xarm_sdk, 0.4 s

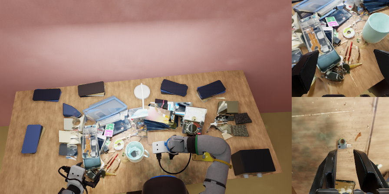R 238 -74 43, 1 3 -100, 100 -1 1, 24. L 164 269 176, 75 -33 -57, -39 -92 3, 82. Camera 35 49 1030, 45 -2 -89, -6 -100 -1
right.set_servo_cartesian([238.2, -73.9, 43.4, 179.6, -1.5, 89.5])
right.set_gripper_position(251)
left.set_servo_cartesian([164.4, 268.7, 175.7, 176.9, -55.0, -20.2])
left.set_gripper_position(850)

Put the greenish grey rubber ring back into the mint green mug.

right.set_servo_cartesian([236.0, -72.1, 44.5, 179.9, -2.0, 89.5])
right.set_gripper_position(265)
